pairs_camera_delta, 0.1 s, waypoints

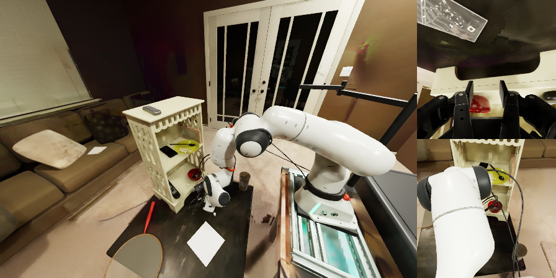R -49 411 974, -38 28 88, -82 33 -46, 42. Camera 967, -4 -86 -51

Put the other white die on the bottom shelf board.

position x=+45 y=+21 z=-16 rotation rx=+0.4 ry=-4.1 rz=-0.5 grip=-1
